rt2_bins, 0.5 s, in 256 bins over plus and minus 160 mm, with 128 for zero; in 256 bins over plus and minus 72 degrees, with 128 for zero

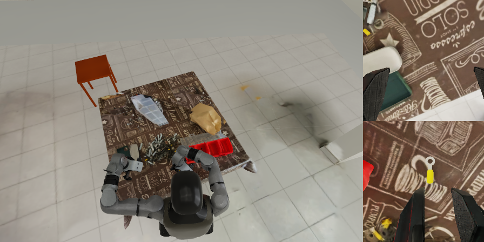R 240 29 44, -3 1 -100, -71 70 3, 24. L 213 278 128, -3 -17 -98, -99 17 0, 81. Camera -95 29 1126, 53 -3 -85, -6 -100 0

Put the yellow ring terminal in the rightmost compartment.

0 128 128 107 128 128 129 178 128 128 128 128 128 128 0
